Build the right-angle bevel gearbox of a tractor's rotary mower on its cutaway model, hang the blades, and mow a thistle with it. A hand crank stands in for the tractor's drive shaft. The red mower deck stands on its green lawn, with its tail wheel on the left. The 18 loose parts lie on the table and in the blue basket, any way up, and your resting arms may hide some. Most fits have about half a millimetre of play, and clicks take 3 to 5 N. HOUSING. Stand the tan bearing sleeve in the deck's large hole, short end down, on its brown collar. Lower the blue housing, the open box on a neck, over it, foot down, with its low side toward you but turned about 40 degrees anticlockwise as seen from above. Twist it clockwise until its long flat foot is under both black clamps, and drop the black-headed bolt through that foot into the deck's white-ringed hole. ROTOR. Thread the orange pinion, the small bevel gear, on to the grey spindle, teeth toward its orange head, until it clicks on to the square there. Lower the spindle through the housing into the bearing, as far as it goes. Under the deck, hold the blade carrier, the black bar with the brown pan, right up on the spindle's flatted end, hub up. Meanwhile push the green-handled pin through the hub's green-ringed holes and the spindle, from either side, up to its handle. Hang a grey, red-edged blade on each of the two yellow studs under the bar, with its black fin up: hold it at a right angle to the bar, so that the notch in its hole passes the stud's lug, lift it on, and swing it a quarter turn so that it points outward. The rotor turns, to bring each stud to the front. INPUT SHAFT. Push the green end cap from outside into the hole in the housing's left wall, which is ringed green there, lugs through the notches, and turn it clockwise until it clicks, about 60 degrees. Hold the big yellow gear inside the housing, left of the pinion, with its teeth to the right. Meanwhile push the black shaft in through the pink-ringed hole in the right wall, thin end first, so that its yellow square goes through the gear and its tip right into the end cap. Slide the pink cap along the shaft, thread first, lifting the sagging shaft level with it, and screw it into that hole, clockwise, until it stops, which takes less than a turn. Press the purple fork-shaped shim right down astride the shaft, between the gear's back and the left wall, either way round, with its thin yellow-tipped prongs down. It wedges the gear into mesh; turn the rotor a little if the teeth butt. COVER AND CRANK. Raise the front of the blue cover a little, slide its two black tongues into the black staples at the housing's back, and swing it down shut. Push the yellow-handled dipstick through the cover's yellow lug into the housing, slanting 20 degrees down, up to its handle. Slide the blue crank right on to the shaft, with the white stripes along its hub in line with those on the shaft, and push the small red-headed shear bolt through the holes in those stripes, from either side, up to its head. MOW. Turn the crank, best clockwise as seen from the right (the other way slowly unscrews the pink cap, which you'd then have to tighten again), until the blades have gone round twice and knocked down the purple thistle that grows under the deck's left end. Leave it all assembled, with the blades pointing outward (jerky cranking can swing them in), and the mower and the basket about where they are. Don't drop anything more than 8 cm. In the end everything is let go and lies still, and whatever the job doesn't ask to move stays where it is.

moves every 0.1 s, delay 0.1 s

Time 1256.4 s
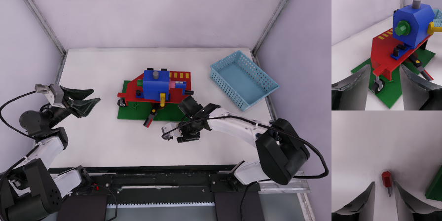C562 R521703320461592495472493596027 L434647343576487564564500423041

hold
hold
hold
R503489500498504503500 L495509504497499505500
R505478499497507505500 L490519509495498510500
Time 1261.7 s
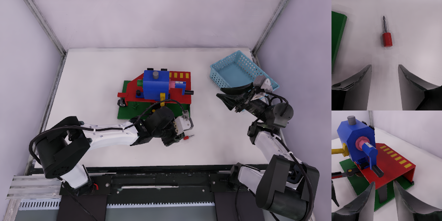C562 R551646347419487558558500581027 L515699320572568518524500403037

L512490500501505493500
L512488501502505493500
L511489500501505493500
L511489500501504493500
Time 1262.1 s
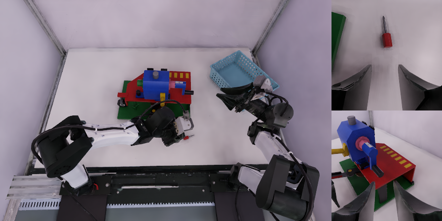C562 R551646347419487558558500581027 L515698320572567517523500403037

L510490501501504494500
L507493501501502496500
L504496500
hold
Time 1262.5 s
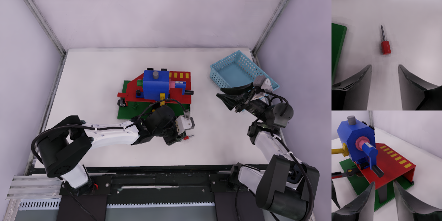C562 R551646347419487558558500581027 L518696320576562516520500402037

L499502499
L498502499
L498503499
L498503499
L498502499
L498502499
L498502499
L498502499
L498502499
L498502499
L498502499
L498502499
L498502499
L498502499
L498502500
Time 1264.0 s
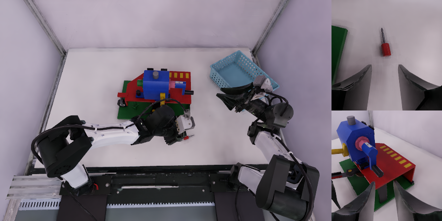C562 R551646347420487558559500581027 L518696320577562516520500402037

hold
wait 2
L500509496497495501500
L501518493494490501500
L506523495492484500500
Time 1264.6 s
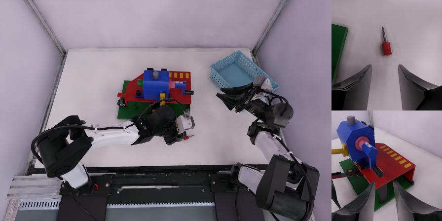C562 R551646347420487558559500581027 L518696321575563518524499403037

L510524497491482498500
L512515500494485497500
L513507505497489495500
L514501507500493494500
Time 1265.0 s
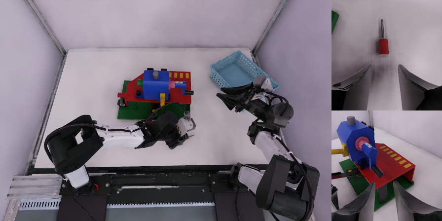C562 R551646347420487558559500581027 L519704319571567523537493407037

L515501506501496494500
L516501506501498495500
L516498504501499495500
L516497504502500495500
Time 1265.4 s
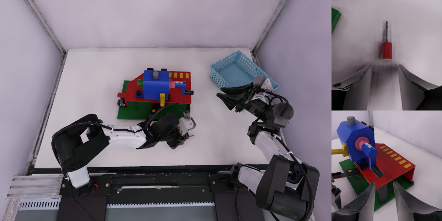C562 R551646347420487558559500581027 L520706320571566525539492408037

L516499504502500496500
L514500503501500496500
L512500502501500497500
L509500501
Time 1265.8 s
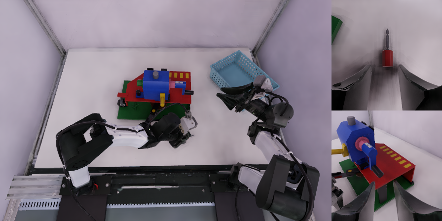C562 R551646347420487558559500581027 L522706322573564526539492408037

L507500500
L507500500
L507500500
L506500499
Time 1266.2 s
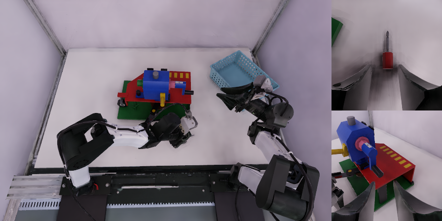C562 R551646347420487558559500581027 L523706322573563526539492408037

L504500499
hold
hold
hold
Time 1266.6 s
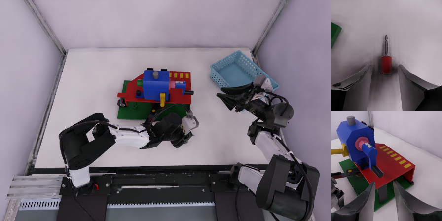C562 R551646347420487558559500581027 L524706322573563526539492408037

hold
L499501499499500500464
L500501499499501500464
L500500499500501500476
L499500499500501500487
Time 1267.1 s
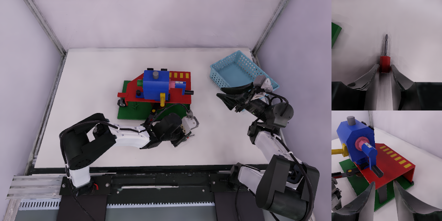C562 R551646347420487558559500581027 L524707322573563526540492409015

L499500499500501500487
L499500499500501500487
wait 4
R498500503494500504509 L499485498500500501490
R496500507488499508509 L499470499
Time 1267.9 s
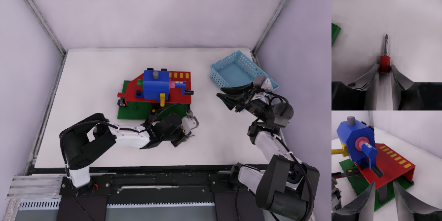C562 R551646347420487558559500581029 L524707322574562526539491408015

R496500507488499508507 L499470500
R495505507483498510500 L497458499500491501490
R494512506478498513500 L498449499501483499490
R493515506473497515500 L496448499501476498490
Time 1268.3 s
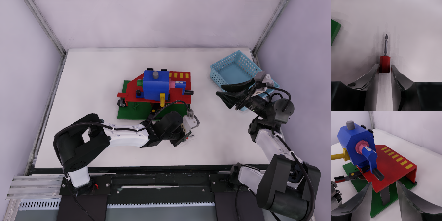C562 R551645349420488559558511581036 L523702320570567526542491410015

R493516506471497516500 L493449501501470497490
R493515505470497516500 L489454506502467496490
R493515504470497516500 L485459508502464496490
R492516502470497516500 L483458510503464494490
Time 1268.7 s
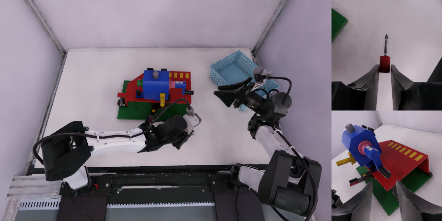C562 R549649351420493560553537576036 L522692316563567540560490421015

R491517501470497516500 L484454511504464492490
R491517501470497516500 L484450514505464490490
R491516500471497516500 L485447516506464488490
R492514500471497515500 L485448518506465488490
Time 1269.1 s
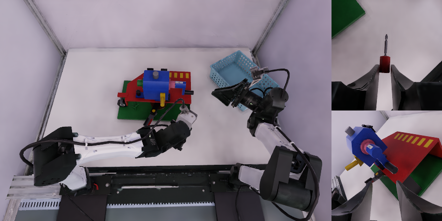C562 R548653352420498560546562563036 L519684316552564556579488440015

R491514499471497515500 L483449519506466488490
R491512499471497515500 L483450522505468489490
R490512499471497515500 L482451524505469490490
R490512499471497515500 L483452526505470491490
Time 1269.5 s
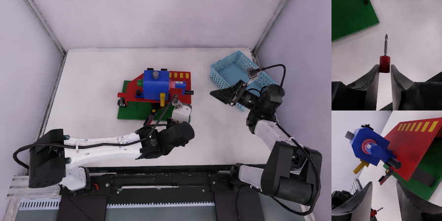C562 R546656352420503559536581546036 L517674319541559569590482461015

R490511499471498514500 L483454528505471492490
R489510499471498514500 L482459528504473493490
R489510499471498514500 L481466529503474495490
R490511499470498514500 L480474529503475498490
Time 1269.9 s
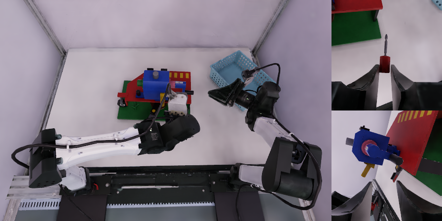C562 R544658353419509558527593523036 L518661323533555577594473479015

R490512499470498514500 L478478530503476499490
R490511499470499514500 L479483532504480500490
R489510498471499514500 L480487533504484501490
R490509498470499514500 L483490528504488502490
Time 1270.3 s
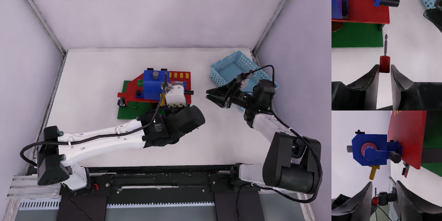C562 R542662353419515556516599498036 L516658329523555580595470493015

R490509499470499513500 L486491521505491502490
R490509499470499513500 L488491513505493502490
R489510499470499513500 L489490510505494501490
R486511500473499512500 L489490510505494501490
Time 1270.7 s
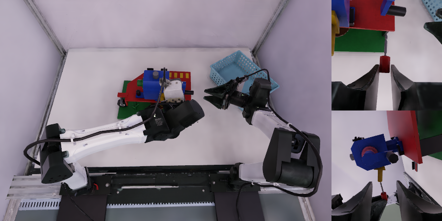C562 R541664354418521553506596472036 L515658332521555581596471495015

R485510501476499510500 L489490510505494501490
R485508502481499508500 L490491510505494501490
R488505501486499506500 L492491509504495501490
R490503501491499505500 L494492506503496500490
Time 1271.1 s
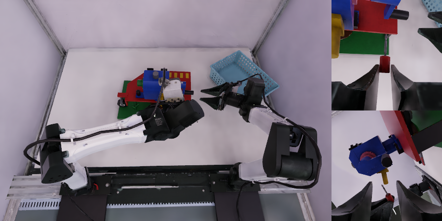C562 R537667355417526549500589454036 L513657334517553583596473498015

R490503501494499504500 L497495503
R489502502496498503500
R488502503498498503500
R489501503499498503500
